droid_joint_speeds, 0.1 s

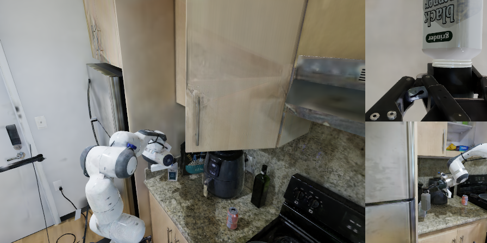R joints 34 -12 1 -140 105 139 -123, 423 428 297, 21 91 -35, -97 24 7, 48. Camera -156 -664 1048, 57 72 -40, 79 -62 0

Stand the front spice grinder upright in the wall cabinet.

[-0.22, -0.12, 0.02, 0.27, -0.76, 0.01, 0.88, 0.92]
